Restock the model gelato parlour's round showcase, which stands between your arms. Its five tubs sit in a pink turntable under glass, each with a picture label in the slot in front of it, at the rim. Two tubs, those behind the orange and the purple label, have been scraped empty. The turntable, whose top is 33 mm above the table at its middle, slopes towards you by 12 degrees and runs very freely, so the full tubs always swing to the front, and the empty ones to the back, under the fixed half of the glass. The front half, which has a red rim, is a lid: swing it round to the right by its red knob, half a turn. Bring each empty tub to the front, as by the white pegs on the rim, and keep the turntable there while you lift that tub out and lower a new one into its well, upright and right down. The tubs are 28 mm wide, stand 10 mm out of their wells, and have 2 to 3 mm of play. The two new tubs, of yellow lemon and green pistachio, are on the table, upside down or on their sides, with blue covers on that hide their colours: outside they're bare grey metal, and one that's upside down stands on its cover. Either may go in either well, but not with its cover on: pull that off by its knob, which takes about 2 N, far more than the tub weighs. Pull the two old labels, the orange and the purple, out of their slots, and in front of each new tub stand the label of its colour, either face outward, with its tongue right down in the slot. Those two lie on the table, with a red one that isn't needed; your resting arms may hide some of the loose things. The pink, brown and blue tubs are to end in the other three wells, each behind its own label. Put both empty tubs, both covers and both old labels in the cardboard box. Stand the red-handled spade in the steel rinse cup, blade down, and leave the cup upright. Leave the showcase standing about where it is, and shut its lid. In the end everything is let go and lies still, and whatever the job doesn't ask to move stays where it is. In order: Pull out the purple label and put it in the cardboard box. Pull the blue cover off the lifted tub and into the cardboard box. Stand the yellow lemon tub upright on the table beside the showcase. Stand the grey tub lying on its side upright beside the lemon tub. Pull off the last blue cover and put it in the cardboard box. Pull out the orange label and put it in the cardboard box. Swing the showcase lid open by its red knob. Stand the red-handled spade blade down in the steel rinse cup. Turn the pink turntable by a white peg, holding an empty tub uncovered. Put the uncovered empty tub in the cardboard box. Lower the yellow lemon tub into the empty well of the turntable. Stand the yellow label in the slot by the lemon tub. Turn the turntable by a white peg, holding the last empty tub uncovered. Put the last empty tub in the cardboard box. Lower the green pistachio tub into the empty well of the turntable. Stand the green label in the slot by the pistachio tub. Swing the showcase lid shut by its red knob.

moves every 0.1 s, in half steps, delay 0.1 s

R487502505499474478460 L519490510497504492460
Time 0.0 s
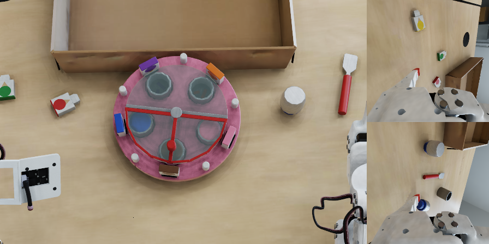C564 R550661327511567573503573432115 L445662322493571570496570429115

R477508511497446457460 L542484519496510481460
R470506515500432444460 L569470532489512469460
R466508514505426436460 L584460542482508462460
R466508514508424432465 L595462547474500461460
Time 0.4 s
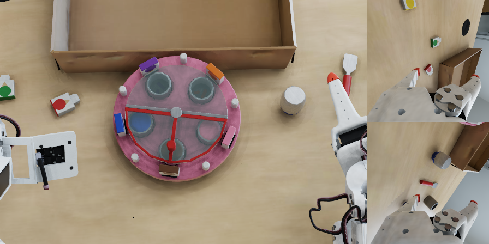C564 R545661329503565576557562445063 L456655328510575565506565424062

R466510514510424433477 L601470546468492464460
R464510514510426433492 L607484548465484468473
R464510512512428431500 L609496549465478470486
R471508511513442443500 L596504543470474476495
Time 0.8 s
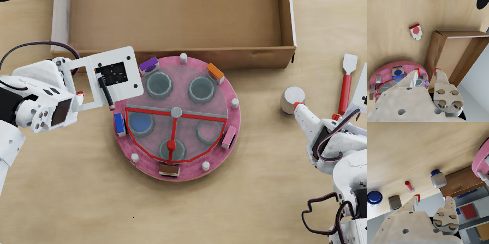C564 R538662332491559581598518498041 L478651341525584549534539415019

R477508507511454455500 L584508536474474483500
R487508505505476476500 L562508523481482488500
R496506502501494494500 L545506513487488492500
L524502505492494497500
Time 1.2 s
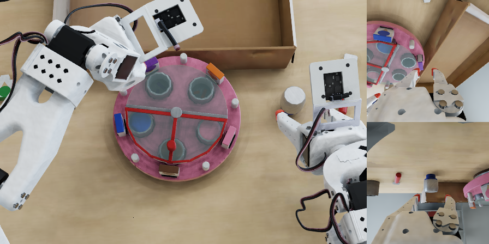C564 R536663333488558581599503512041 L488651346526587542548526416019

L512506497
L509504493
L507506493
L507506493
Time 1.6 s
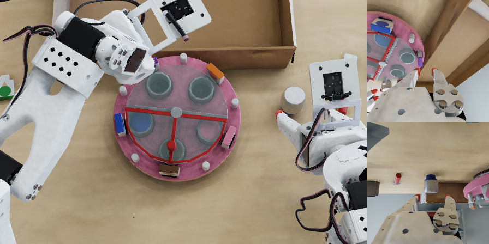C564 R536663333488558581599503513041 L488651347526587542548526416019

L507506493
L507504493
L507506493
L507504493
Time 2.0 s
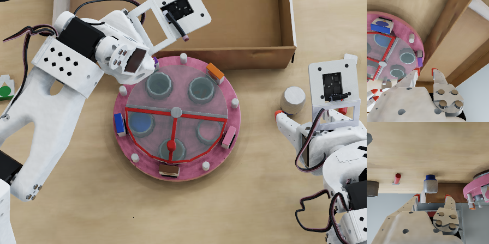C564 R536663333488558581599502513041 L488651347526587542548526416019

L507504493
L507504493
L507506493
L509504493
R496510514 L511514495500500498500
R495522528500498498500 L512526497500500496500
R495528524 L510524497
R498522522 L510512497
R496512516 L500516500496500504482
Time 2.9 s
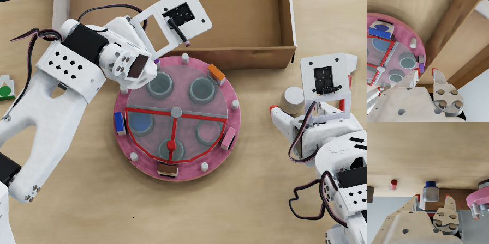C564 R535668338488559580599501514041 L489655347527586543549526417014

R497506512 L492514503495500506482
R495500507500498500477 L494514499495500506490
R494498503500498500477 L500512496496502504500
R496496502502498502484 L501498494
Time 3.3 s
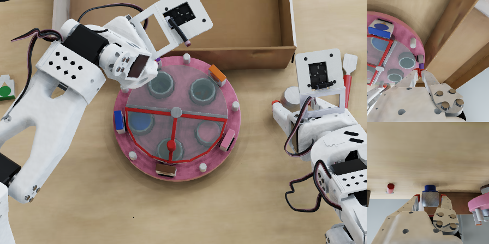C564 R534669339487559580599501515028 L489655347527586543548526416000

R498496502500500500491 L501486492
R496478500499504506491 L498476502498498500500
R494458497499506512491 L494468515504494496500
R477446487503516543490 L484480549515486490500
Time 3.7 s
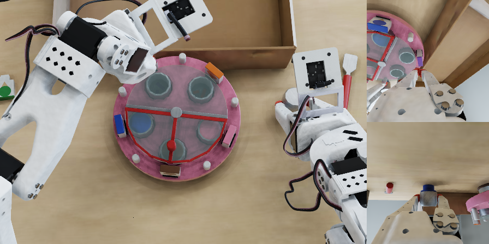C564 R533665338485560578599508512028 L487650350527585545551527419000

R461444475504524575490 L479492576526480485500
R450440466495524594490 L481532564515484492500
R446434462488520603490 L485564543500490500500
R444436461480514604490 L491568523492494503500
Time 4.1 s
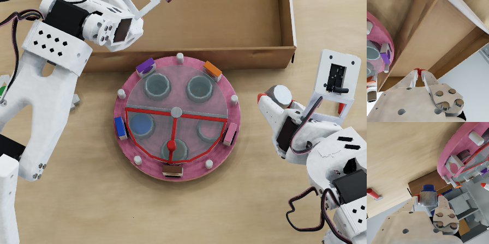C564 R522654331462548579573569494028 L484656361525580555561532427000

R446440462474508604490 L494552515494496503500
R446454460464502601490 L499524508
R446460460458496600490 L502512502
R450472460449494595490 L502504500
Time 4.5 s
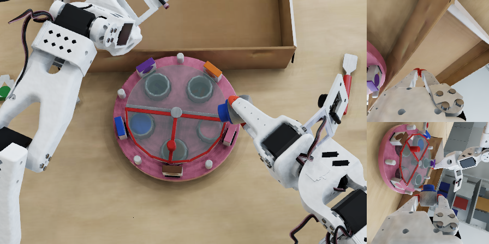C564 R511647324437534570518594471028 L483660363523581554561531427000

R450480460443490592490 L502504500
R452490462434488583490 L502504498
R454494463429486576490 L502504498
R463494470441486556490 L502504500
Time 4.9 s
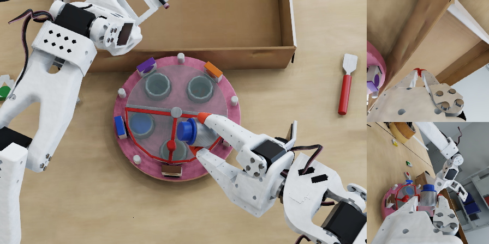C564 R500644315415514551466561428028 L483660363523581554561531427000

R474496479457488539490 L502504500
R487496490477496522490
R496496498493498507490 L504504498
R500496500 L502504500
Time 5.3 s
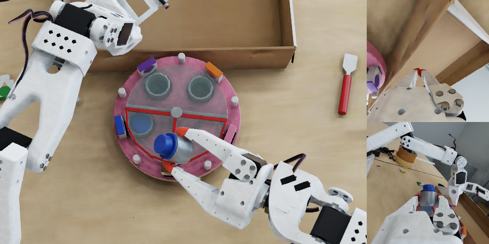C564 R497644313412511547463547420028 L483660363523581554561531427000

R500494500
R500494500 L502504498
R500494500
R500494500
R500494500
R500494500
R500496500
R500494500
R500494500
R500494500
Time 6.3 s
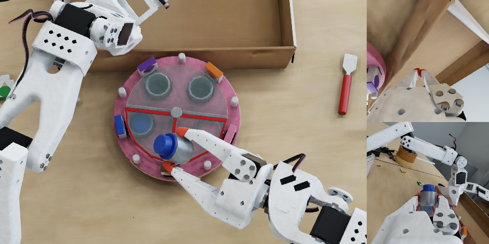C564 R497644313412510547463546420028 L483660363523581554561531427001

R500494500 L511498493500504500518
R500494500 L519498488500506500518
R500494500 L514484485498506500515
R502494500 L508468487
R500494500 L514448469498504498500
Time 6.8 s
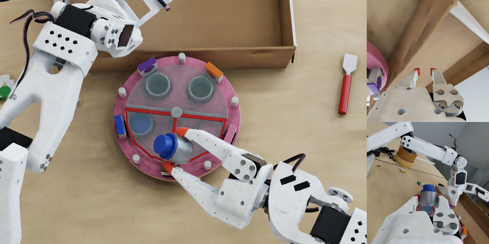C564 R497644313412510547463546420028 L483659362523582552560530426017

L520438452496506496500
R500496500 L524462432486510502500
R500496500 L525494422475514509500
R500496500 L523510438481512508500
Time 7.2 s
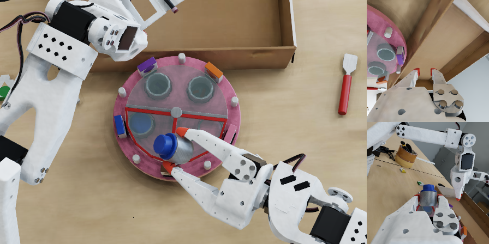C564 R497644313412510547463546420028 L487651350525586544554525420017

R500494500 L516512462490508503500
R500494500 L510508481496504502500
R500494500 L507500491
R500494500 L507498495
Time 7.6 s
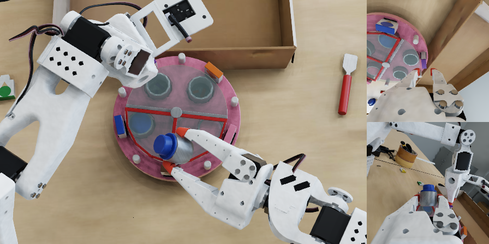C564 R497644313412510547463546420028 L489653346525589538551522417017

R500494500 L507498495
R500494500 L504498496
R500494500 L504498496
R500496500 L505500494
R500494500 L504498496
R500494500 L504496496
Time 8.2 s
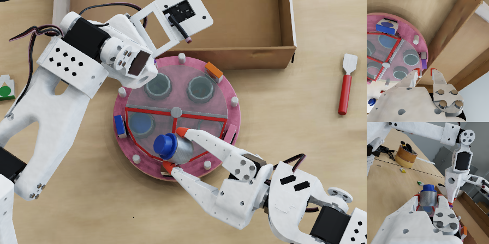C564 R497644313412510547463546420028 L489653346525589538551522417017

R500494500 L506498497
R502494500 L504500496
R500494500 L505500494
R500496500 L504498496
R500496500 L500510502500498500500
R500496500 L493522507498494500500
R500494500 L493522505
R502494500 L500516502
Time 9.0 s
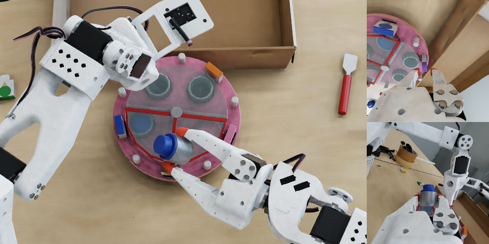C564 R497644313412510547463546420028 L489656346525589538551522417017

R500494500 L498512502498500502483
L494510503497502506483
L494504503498500504491
R502494500 L496502502498500502494
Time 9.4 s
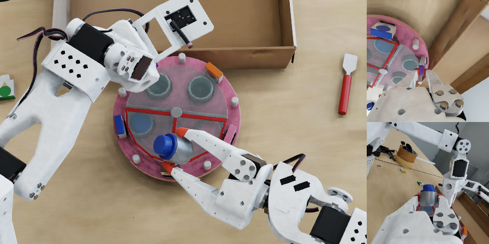C564 R497644313412510547463546419028 L489657347525589538550522416007

R502494500 L496502502498498502494
L496504500498498502494
L496502502
R500496502 L496502502
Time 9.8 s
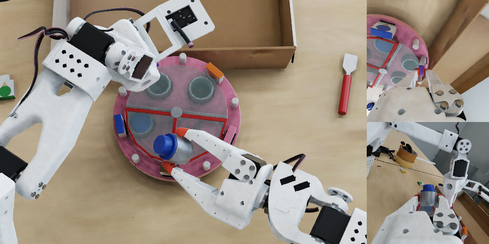C564 R497644313412510547462546419028 L489657347525589538550522416007

L496502502
L496502502
L494502501
L494504499
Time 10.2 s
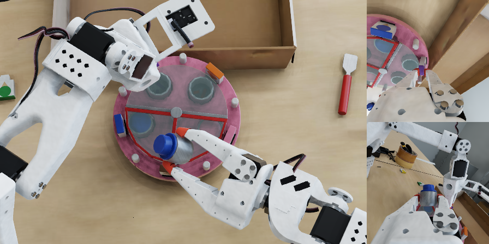C564 R497644313412510547462545419028 L489657347525589538550522416007

L496504500
L496500500
L496500500
L496502502
L496502502
L496502500
L494492499
L494478497
L491468505504496498494
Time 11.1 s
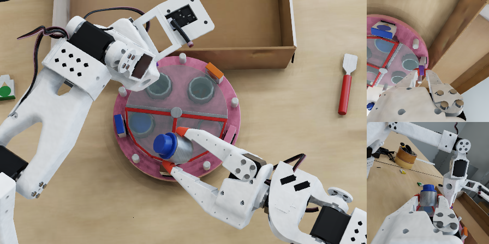C564 R497644313412510547462545419028 L489655346524589538550522416007

L490464515507494495494
L480476548517486490494
L475488576528480485494
L476526568517482490494
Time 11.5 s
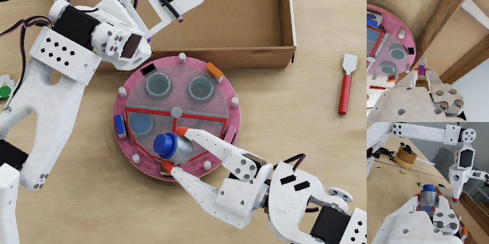C564 R497644313412510547462545419028 L485650355526582551559528424007

L483560546504488498494
L487564529496492504494
L490552517494496503494
L495524509
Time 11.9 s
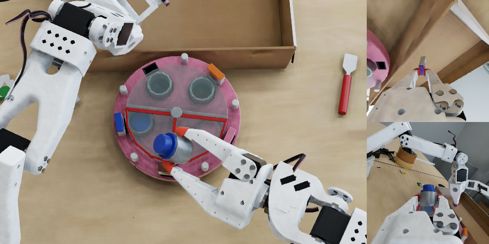C564 R497644313412510547462545419028 L483661363523581553564529428007

L496506504
hold
hold
hold
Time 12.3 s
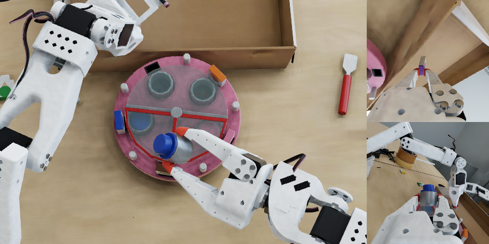C564 R497644313412510547462545419028 L483661363523581553564529428007

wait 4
L509500495500502500514
L519498488500506500514
L515474488502504496512
L507456491505498494500
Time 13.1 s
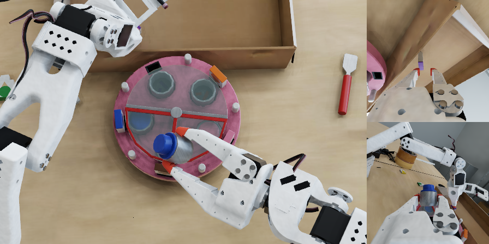C564 R497644313412510547462545419028 L482661363523582553564529428019

L506446468510492485513
L504448448513488475513
L502448414512484465509
L496444391511484455500
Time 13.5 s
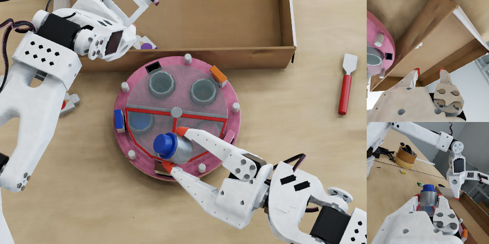C564 R497644313412510547462545419028 L482650354529574561573524436032

L496442377510486447500
L496448373506490444500
L512458379504498430500
L528468382500508415500
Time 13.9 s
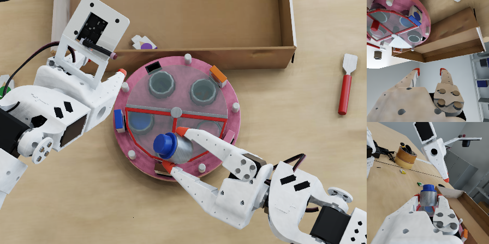C564 R497644313412510547462545419028 L482639326556548568581487443032

L534488397491518418500
L536500414485524424500
L529504439484522444500
L521502458486518464500
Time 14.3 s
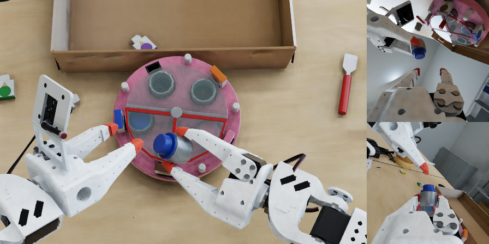C564 R497644313412510547462545419028 L488638312579523557560450437032

L511498477492510481500
L505498489499506492500
L503498494
L503498494
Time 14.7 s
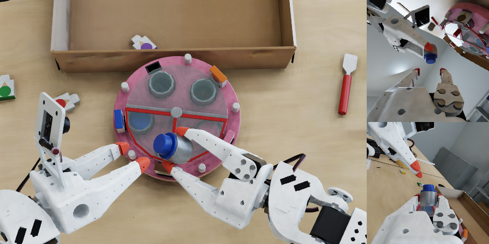C564 R497644313412510547462545419028 L489639309583519553554444436032

L503496494
L503498494
L503498494
L503498494
L503498494
L503498494
L503498494
L503498494
L503498494
L515510508492498497500
L526522521488494497500
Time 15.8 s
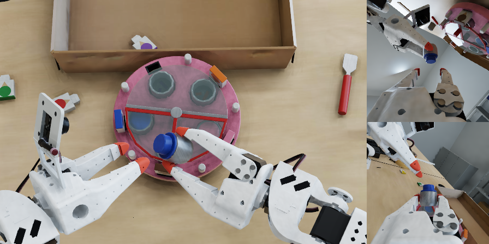C564 R497644313412510547462545419028 L490638310583516554552443436032

L526522521490496501500
L524508515
L519500508
L513498506
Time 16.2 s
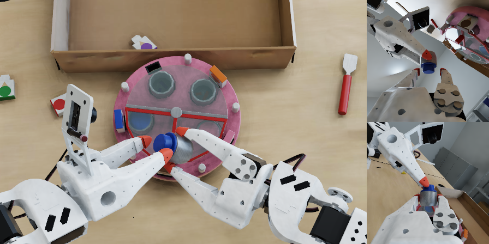C564 R497644313412510547462545419028 L495642313582520553554441439032

L504506504494498497477
L495516506488494501477
L494510503492496501485
L500504498496500500491
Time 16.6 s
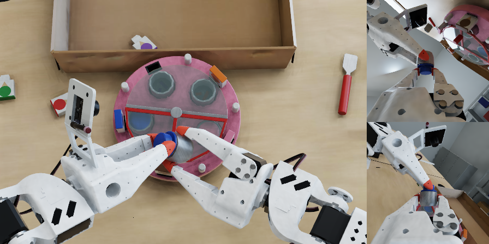C564 R497644313412510547462545419028 L495642315581521555555439443018

L502502496498502500492
L500502496498502500492
L500502496496502500492
L502502496
L502502496
L500502496
L500502496
L502502496
L502502496
L502502496
hold
L494488497500500496490
L486476496501496494490
L473480503498490498490
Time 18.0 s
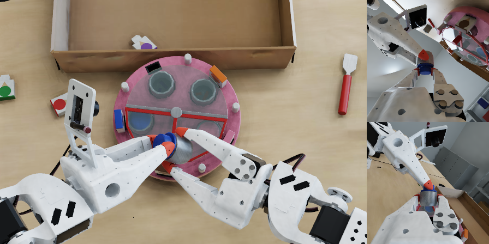C564 R497644312411510545463545418028 L494643314580523555556439443018

L464484514498482502490
L451512541484466516490
L438530565475452523490
L449528595467448528490
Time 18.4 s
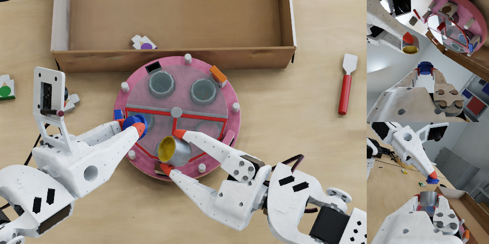C564 R497644312412510545463545418028 L482644325558539572576443469018

L465514615463452524490
L476508626463460522490
L481508629462466520490
L490530622468476514490
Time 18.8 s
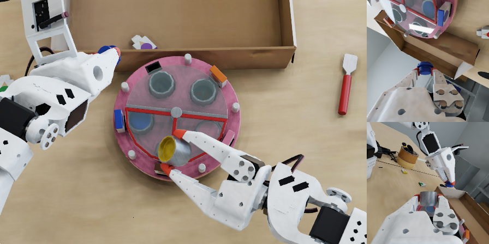C564 R497644312412510545463545418028 L478646346533562571588452501018

L497556618473480511490
L505580595483488504490
L511588576496494500490
L509572545496496500490
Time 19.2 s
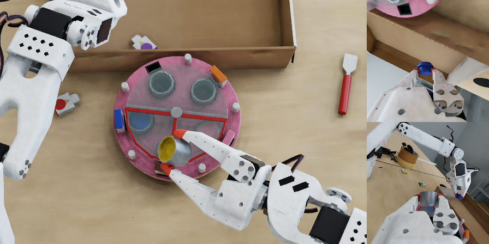C564 R497644312412510545463545418028 L479663367523574564590459516018

L507544525496498500490
L505518513
L500506502
hold
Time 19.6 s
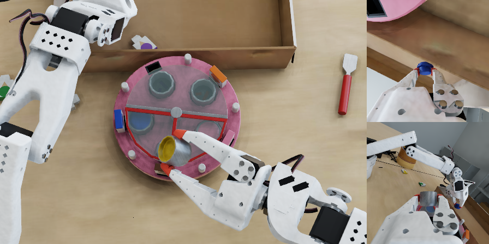C564 R497644312412510545463545418028 L479667370523573564590459516018

hold
L510498497500502498514
L523496497500504498513
L519470496504504496511
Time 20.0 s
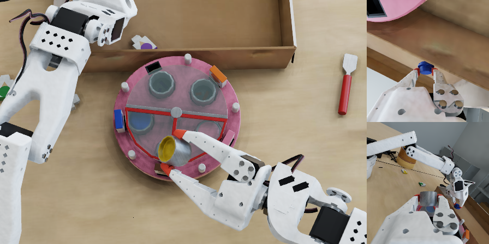C564 R497644312412510545463545418028 L480666370523573565590458515027

L509446495511502495500
L508442467515508496512
L509444443521512494512
L511450405521518492508
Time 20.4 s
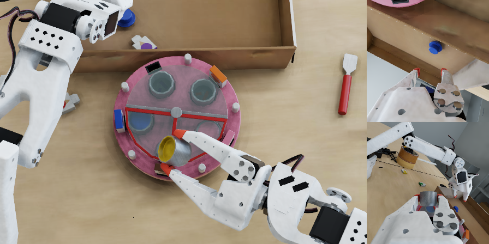C564 R497644312412510545463545418028 L479656364527566570588454510040

L510442376525522491500
L506442358525528491500
L505444348523532489500
L517454349528540485500
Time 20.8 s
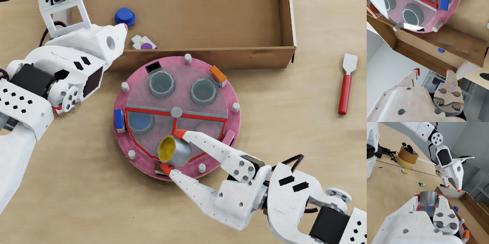C564 R497644312412510545463545418028 L481644340543551574584448487041

L528466356528550481500
L541484372529556477500
L551492387529562473500
L544500414521552478500
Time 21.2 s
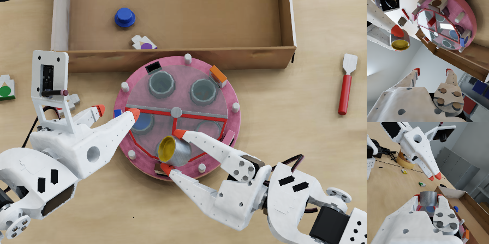C564 R497644312412510545463545418028 L488642317573531561566443451041

L534500435514540481500
L532504469505524491500
L531510495500510498500
L532510506
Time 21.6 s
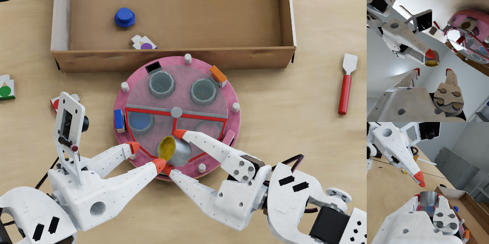C564 R497644312412510545463545418028 L494642311584521550552442437041

L531504510
L523500507
L518498502
L503508506494496499476
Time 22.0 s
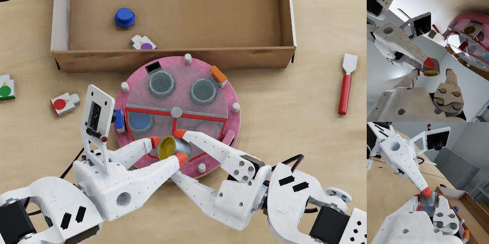C564 R497644312412510545463545418028 L498644313584523550553442438041

L491516511488490501476
L491512507490492501483
L500504500494498499490
L500502500496500498490
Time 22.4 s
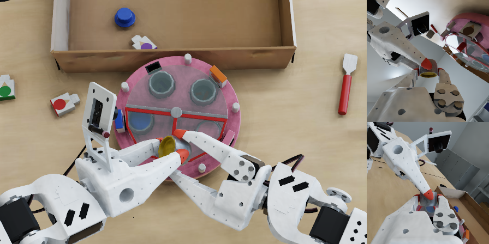C564 R497644312412510545463545418028 L498644314583524551554441440028

L500500500496498498490
R500500498500500498514
R500500498500500498511
R500498500500500500508
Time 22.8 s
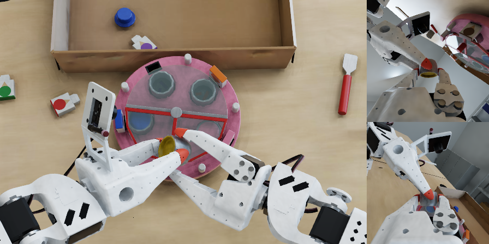C564 R497644312411510545463545418037 L498644314583524551554440441028

hold
hold
hold
hold
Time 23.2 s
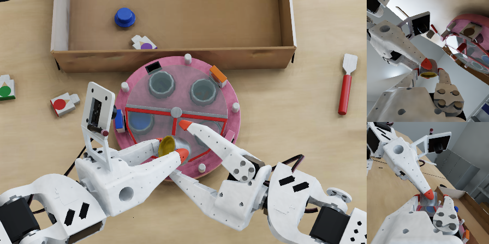C564 R497644312411510545463545418037 L498644314583524551554439441028

R513500489492498485500
R529504479481498470500
R542492489476508467500
R548484503472520467500
R558452525465540474500 L499508488508510515490
